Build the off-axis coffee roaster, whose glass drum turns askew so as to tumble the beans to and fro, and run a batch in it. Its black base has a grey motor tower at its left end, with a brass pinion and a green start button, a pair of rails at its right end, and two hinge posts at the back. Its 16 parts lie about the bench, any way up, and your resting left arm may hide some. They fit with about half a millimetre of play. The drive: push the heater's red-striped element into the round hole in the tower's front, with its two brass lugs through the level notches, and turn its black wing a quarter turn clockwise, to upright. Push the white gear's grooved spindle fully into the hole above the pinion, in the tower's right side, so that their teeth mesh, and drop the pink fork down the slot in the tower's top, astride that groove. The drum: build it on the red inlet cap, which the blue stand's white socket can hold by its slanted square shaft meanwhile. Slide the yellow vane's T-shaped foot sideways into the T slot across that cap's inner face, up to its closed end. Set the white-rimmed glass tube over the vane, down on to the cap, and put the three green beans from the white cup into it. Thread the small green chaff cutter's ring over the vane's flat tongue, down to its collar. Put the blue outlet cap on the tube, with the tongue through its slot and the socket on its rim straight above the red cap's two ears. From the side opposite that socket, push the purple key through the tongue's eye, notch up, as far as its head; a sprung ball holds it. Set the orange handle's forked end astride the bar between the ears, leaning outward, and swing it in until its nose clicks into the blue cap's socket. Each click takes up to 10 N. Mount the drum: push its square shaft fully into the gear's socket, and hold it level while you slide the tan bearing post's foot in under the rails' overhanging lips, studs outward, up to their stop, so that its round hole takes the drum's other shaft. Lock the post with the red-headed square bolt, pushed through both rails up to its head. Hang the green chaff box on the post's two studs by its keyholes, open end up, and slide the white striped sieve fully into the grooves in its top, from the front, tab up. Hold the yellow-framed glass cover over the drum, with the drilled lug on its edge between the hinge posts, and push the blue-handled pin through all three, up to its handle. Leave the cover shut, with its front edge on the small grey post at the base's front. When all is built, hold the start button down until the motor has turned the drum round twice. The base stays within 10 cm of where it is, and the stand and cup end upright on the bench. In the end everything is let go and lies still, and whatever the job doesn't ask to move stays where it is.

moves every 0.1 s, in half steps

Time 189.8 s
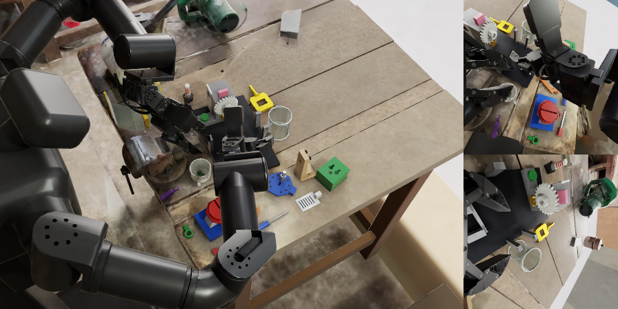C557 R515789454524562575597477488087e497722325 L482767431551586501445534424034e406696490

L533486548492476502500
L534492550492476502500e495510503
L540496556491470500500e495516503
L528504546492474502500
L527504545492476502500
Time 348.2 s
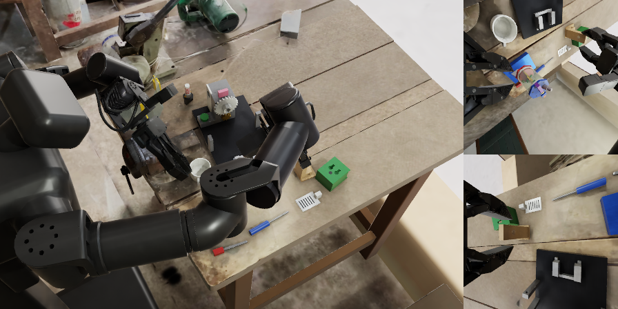C557 R546780429530594513459500591056e497698351 L471771409563555445478445420027e364762467

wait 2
R508522503501500497500
R513538504
R508536503
R508528503
R509526504
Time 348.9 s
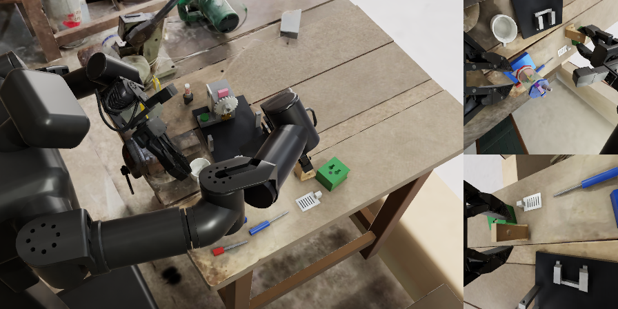C557 R549787430532594514459500591056e496701354 L471771409563555445478445420027e364762467

R508524503
R505520502
R505512502
R503512501
R505512502
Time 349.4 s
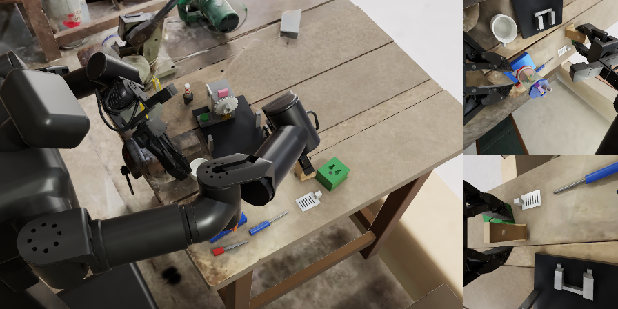C557 R550790431531594514459500591056e494703357 L471771409563555445478445420027e364762467

R505516502
R505514502
R503510501499500498460
R500504500499500498460
R498500501500500500460
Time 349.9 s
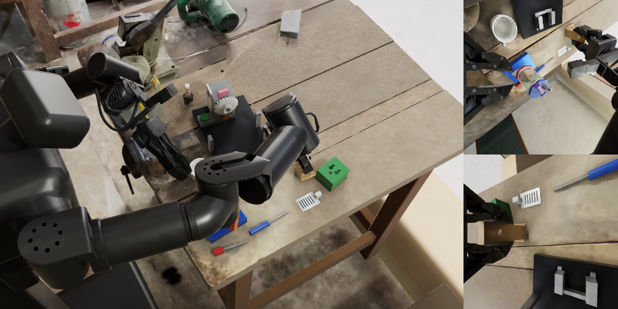C557 R551793431532594514459501591035e493705359 L471771409563555445478445420027e364762467

R499500498500500500466
R500500500500500500465
R500500500500500500465
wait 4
R496486506
R493472513
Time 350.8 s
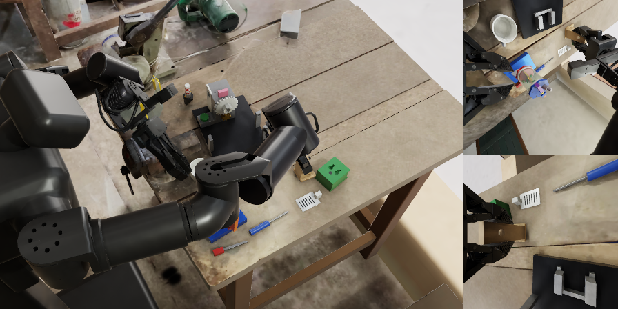C557 R551792431532594513459501591035e494704358 L471771409563555445478445420027e364762467

R484452517502508499490
R478442518502514499490
R473454505503524501490
R471466492503532501490
R467478483503534501490
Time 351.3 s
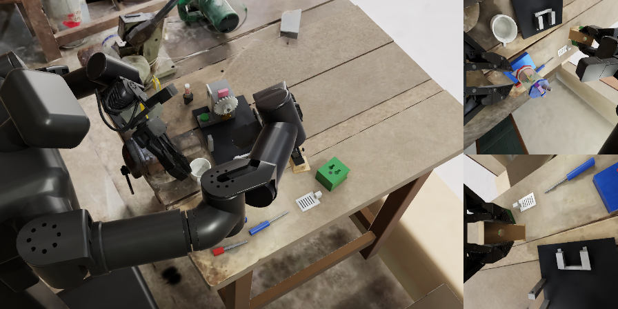C557 R546783431534594507476501597035e496702352 L471771409563555445478445420027e364762467

R467484483502534499490
R464486482502534499490
R464486482503534501490e506518477
R466490481501534502490e503518483
R465494484503534501490
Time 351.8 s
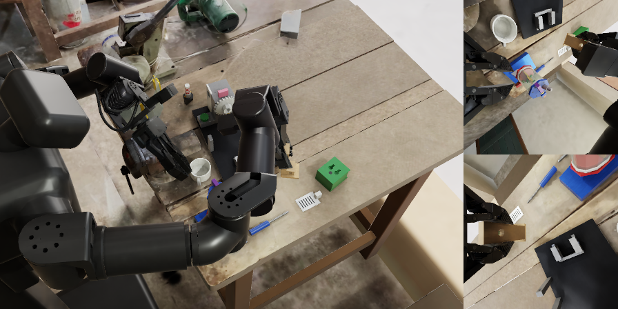C557 R538779425535593496509501600035e498704345 L471771409563555445478445420027e364762467

R465496484503534501490
R469498482501534502490
R470502481500534500490
R468506485502534499490
R465510484503534501490e496492515
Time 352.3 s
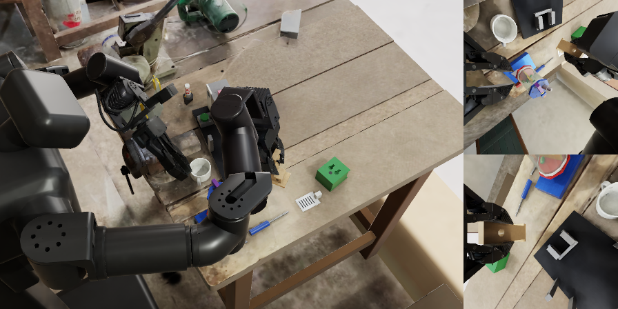C557 R530779420532593485541500591035e498707346 L471771409563555445478445420027e364762467

R466510481500534500490e496484518
R472504480498532496490
R470508481500534500490
R481506489500520500490
R489516496500508500490e496484515
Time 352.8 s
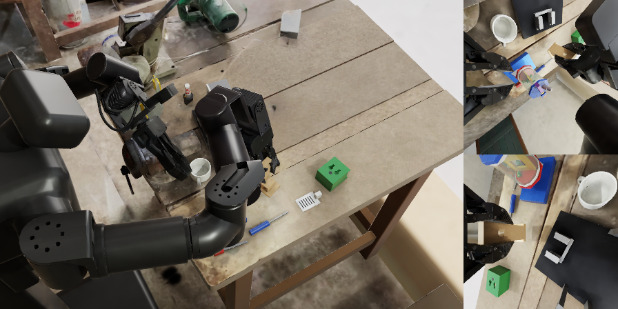C557 R523782415527594477565500576035e497707350 L471771409563555445478445420027e364762467

R495522498500506500490e496482515
R501514497
R501512497499504498490
R499512498500506500490
R497514499
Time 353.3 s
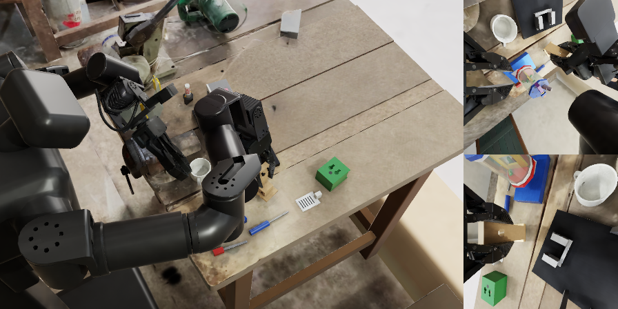C557 R522787414525594476569500573035e496706352 L471771409563555445478445420027e364762467

R497514499500504500490e496492511
R496514497500504500490e496490511
R503502501
hold
hold
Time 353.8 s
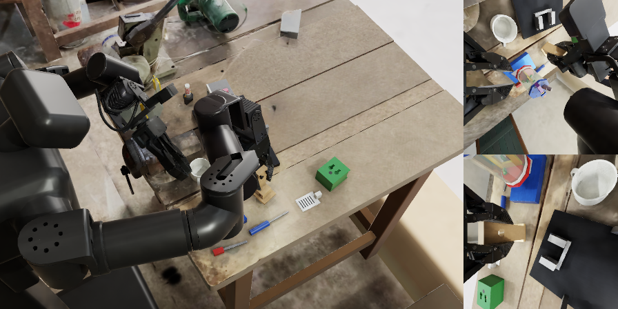C557 R521790414525594475570500571035e496705353 L471771409563555445478445420027e364762467

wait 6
R502506499
R502512499
R499516498
R497516499
R497516499
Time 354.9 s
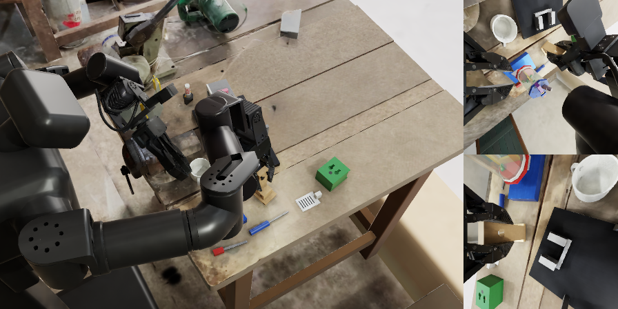C557 R521792414525594475570500571035e495706354 L471771409563555445478445420027e364762467

R497510499
R497506499
hold
hold
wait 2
R498502501501500502514
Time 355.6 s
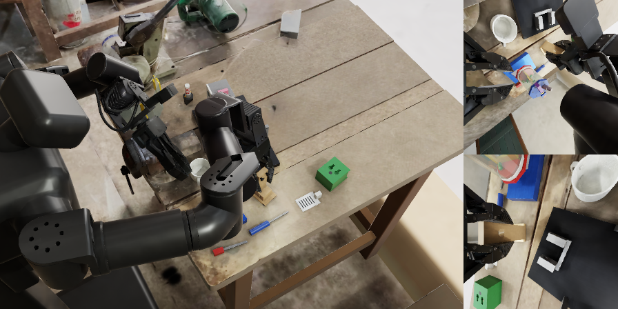C557 R521793414525594475570500571035e495707354 L471771409563555445478445420027e364762467

R500500500500500500513
R500500500500500500512
R500500500500500500505
hold
hold
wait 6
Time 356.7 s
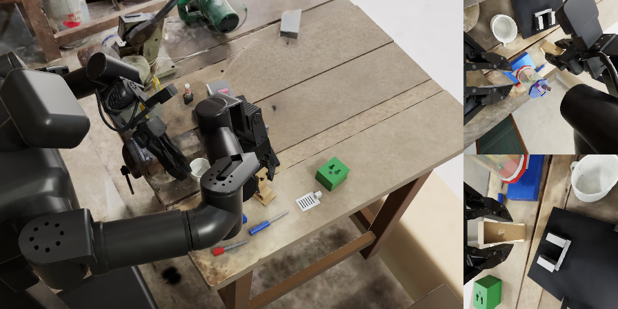C557 R521793414525594476570500571047e495706354 L471771409563555445478445420027e364763466

R495486503 L512512487512496494540
R490470507 L523524475525494487540
R489446514 L521524458526498485540
R488432517 L521524458528498484539
R494450514 L509514469515500490528
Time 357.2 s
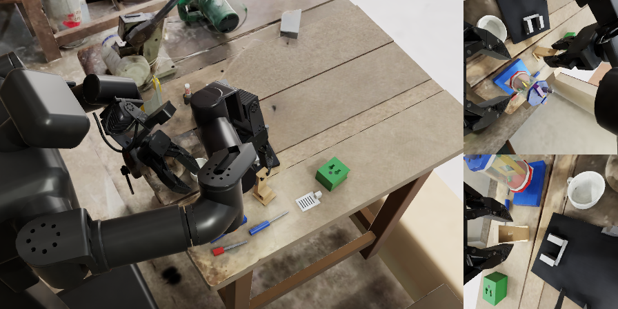C557 R519783416525594475570501571047e496701354 L477777404571558461477467409083e366767459

R494450505506492499500 L504510469511500495517
R488438499507484501500e511444468 L514518479516496492506
R491422500507482501500e510432461 L513516469517498489500
R493418499508478498500 L513518469518498491500
R489428496509476500500 L513520469518498491500
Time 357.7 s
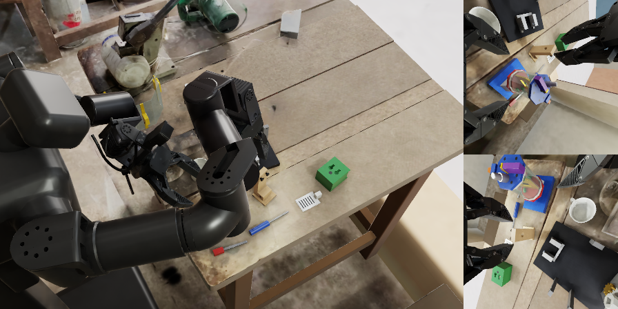C557 R516768416527595484558497581047e497690347 L481781400577557473479484404094e367770454

R489436496510478502500 L514516470515498490500
R495458498507488501500 L507510478509500495500
R495466498504490500500e498466479 L510512484507502496500
R492468497504488500500e496464479 L520512490507500496500
R499462498505490497500 L516514487505500497500
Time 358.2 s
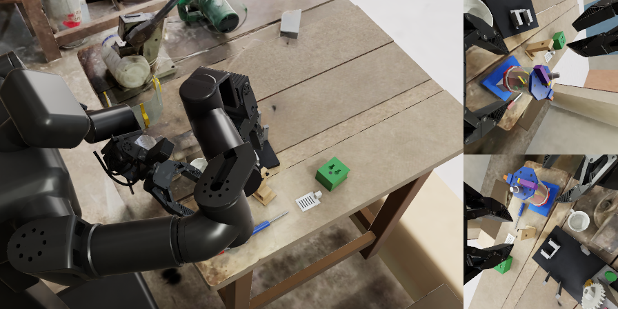C557 R513758416527596492548493588047e498683339 L485785396580556479479494402094e369770453

R498472496504492500500 L515510490505498497500
R497478499503492501500 L511510490504500498500
R497480499502494499500 L509506491504500498500
R496482500502494499500 L509506495
R496482500503494501500 L510506493504500498500
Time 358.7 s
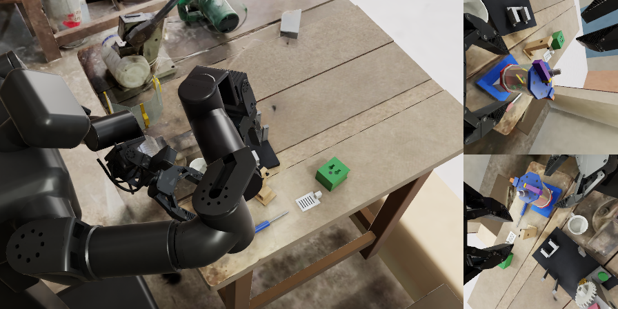C557 R513754415528596496542492590047e498680335 L487787395581555482479498402094e371771452

R497480499503496501500e495480487 L511506495
R497484499e495480491 L507504492502500499500
R502490499 L505500497
hold
hold
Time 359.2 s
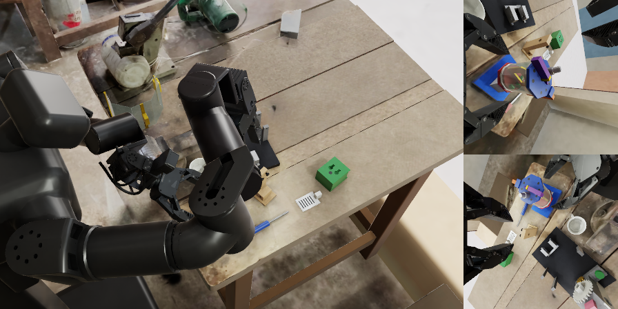C557 R512752415527596497541491591047e497678334 L488788394582555482480499402094e373771451

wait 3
L516512496
L529520494499500498500
L525516492
L520514495
L520512495
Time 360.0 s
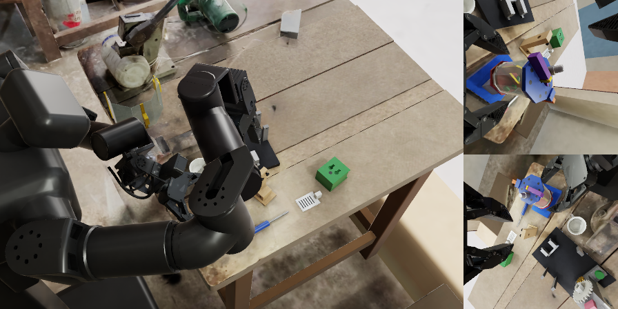C557 R512752415527596497541491591047e497678334 L494792393582554482480499402094e376771450

L518512495
L513508495
L509504495
L509504495
L511506495
